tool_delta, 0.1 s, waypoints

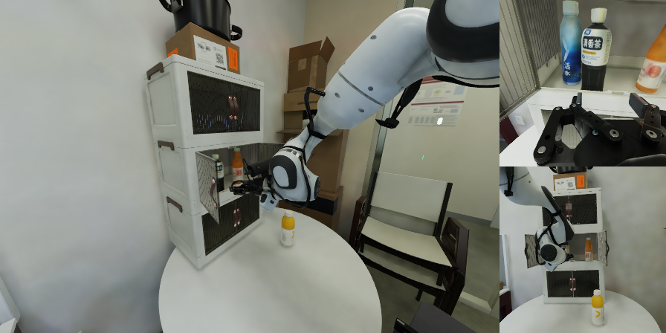R -60 258 650, -76 21 61, 62 -4 79, 81. Camera 612, 0 25 97, 100 1 0

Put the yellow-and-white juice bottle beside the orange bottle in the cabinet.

R422555416499500489508
